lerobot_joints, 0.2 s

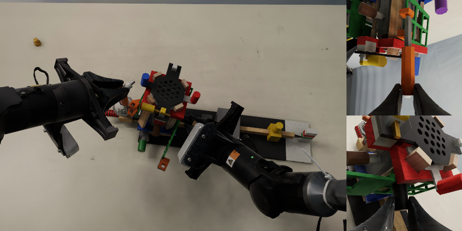R joints 56 93 -24 29 -38 -47, 266 -26 123, 73 51 -46, 69 -53 49, 16. L joints -11 69 -40 -72 39 -86, 283 110 228, 51 -68 -53, 81 59 1, 13. Camera -4 23 705, 44 -2 -90, -1 -100 1
{"right_j1.pos": 56.1, "right_j2.pos": 92.9, "right_j3.pos": -24.4, "right_j4.pos": 29.0, "right_j5.pos": -38.3, "right_j6.pos": -47.2, "right_grip.pos": 16, "left_j1.pos": -11.2, "left_j2.pos": 69.2, "left_j3.pos": -40.2, "left_j4.pos": -71.8, "left_j5.pos": 38.7, "left_j6.pos": -86.5, "left_grip.pos": 13}

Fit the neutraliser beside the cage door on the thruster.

{"right_j1.pos": 62.6, "right_j2.pos": 94.5, "right_j3.pos": -25.1, "right_j4.pos": 45.2, "right_j5.pos": -37.4, "right_j6.pos": -33.6, "right_grip.pos": 0, "left_j1.pos": -11.7, "left_j2.pos": 69.5, "left_j3.pos": -40.2, "left_j4.pos": -72.5, "left_j5.pos": 38.6, "left_j6.pos": -86.3, "left_grip.pos": 0}
